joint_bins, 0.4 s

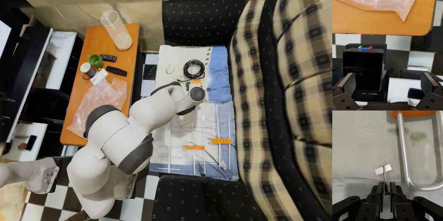R joints -49 37 5 -113 17 159 -105, 472 -711 112, 23 0 -97, -1 -100 -1, 8. L joints 0 -42 1 -153 1 112 44, 329 277 413, 0 0 -100, -100 -2 0, 85. Camera 144 -641 1034, 28 11 -95, 3 -99 -11

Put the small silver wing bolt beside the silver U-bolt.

145 123 124 141 120 113 151 0 128 128 128 128 128 128 128 255
